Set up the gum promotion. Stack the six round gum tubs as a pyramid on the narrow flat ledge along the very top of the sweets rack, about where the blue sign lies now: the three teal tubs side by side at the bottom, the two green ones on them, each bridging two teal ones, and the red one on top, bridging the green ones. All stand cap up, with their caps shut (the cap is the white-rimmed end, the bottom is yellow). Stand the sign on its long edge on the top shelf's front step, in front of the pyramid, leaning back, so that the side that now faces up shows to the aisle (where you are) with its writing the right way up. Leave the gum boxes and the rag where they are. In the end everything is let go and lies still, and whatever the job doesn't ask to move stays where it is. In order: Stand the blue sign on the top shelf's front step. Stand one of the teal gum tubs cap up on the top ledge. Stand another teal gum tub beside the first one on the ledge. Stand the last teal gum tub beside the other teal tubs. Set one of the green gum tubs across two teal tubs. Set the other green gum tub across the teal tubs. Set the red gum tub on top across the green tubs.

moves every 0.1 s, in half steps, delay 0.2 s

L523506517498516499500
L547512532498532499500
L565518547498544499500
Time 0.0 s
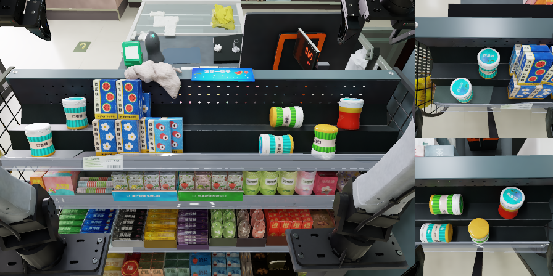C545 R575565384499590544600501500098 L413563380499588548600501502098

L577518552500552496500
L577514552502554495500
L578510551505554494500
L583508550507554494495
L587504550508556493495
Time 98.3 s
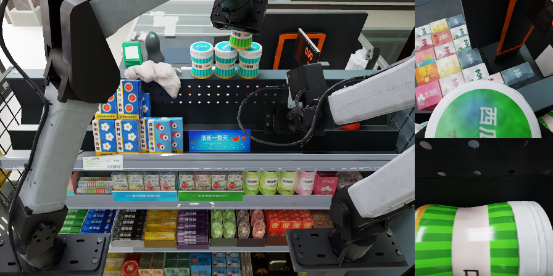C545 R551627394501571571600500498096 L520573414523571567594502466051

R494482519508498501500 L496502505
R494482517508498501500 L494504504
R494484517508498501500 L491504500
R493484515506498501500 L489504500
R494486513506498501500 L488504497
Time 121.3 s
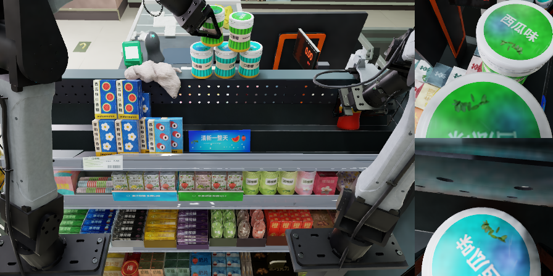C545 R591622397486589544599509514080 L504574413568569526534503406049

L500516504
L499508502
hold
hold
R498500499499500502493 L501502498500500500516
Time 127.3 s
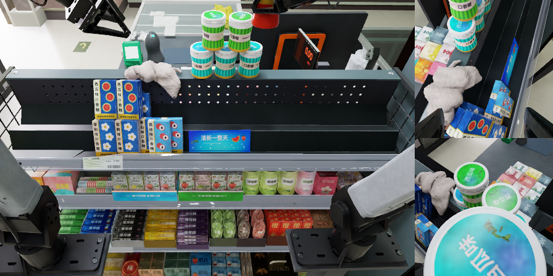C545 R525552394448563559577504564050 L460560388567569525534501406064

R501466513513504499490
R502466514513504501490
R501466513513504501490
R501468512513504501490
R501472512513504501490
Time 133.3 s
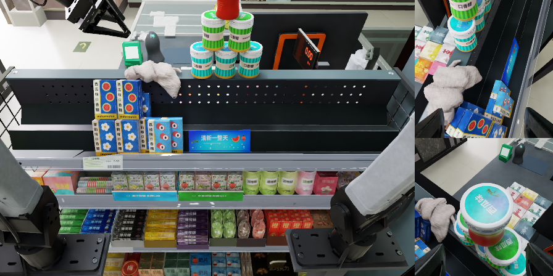C545 R517545402447556564577500564065 L460560388567570525534501406064

R518508484495500498500
R518508484
R517508488
R511510490
R507512494
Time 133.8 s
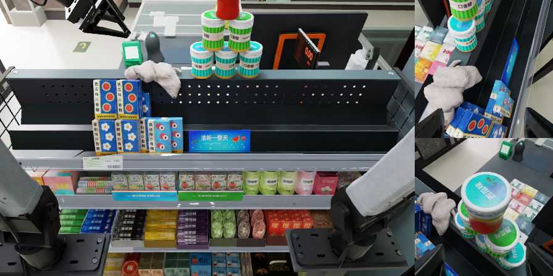C545 R520545399447557563577501564065 L460560388567570525534501406064

R505514498495500498500
R504512500495500498500
R504512500
R504510500
R504508502
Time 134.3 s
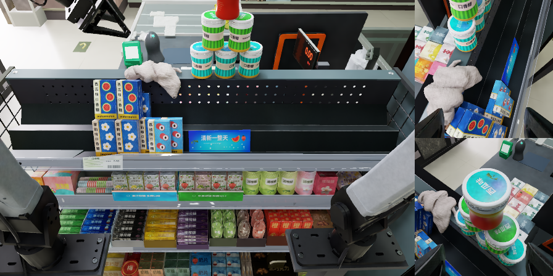C545 R521545398447557563577501564065 L460560388567570525534501406064

R501506503
R499504502
R498502504
R498502504
R498502504
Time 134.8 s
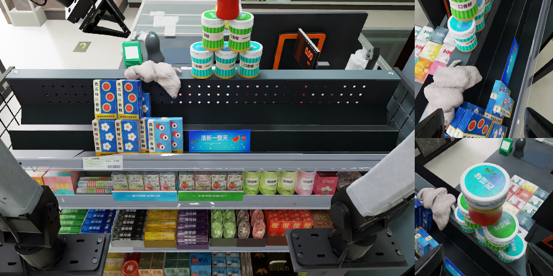C545 R521546398448558562577501564065 L460560388567570525534501406064

hold
hold
hold
hold
hold
hold
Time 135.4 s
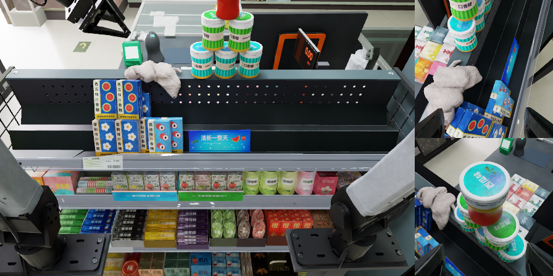C545 R521546398448559562577501564065 L460560388567570525534501406064

hold
hold
hold
hold
hold
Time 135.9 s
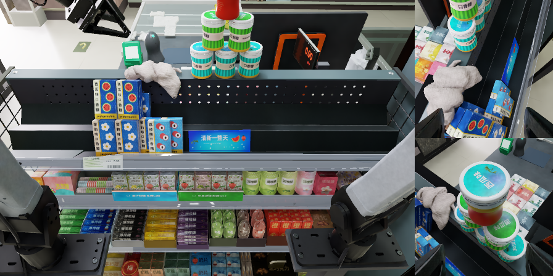C545 R521546398448559562577501564065 L460560388567570525534501406064

hold
hold
hold
hold
hold
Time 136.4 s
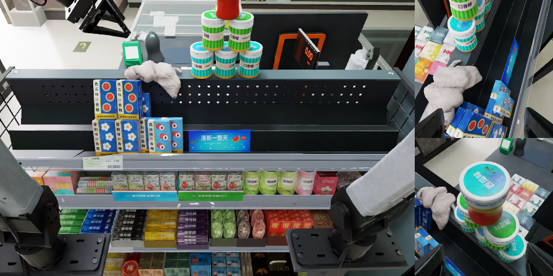C545 R521546398448559562577501564065 L460560388567570525534501406064

done
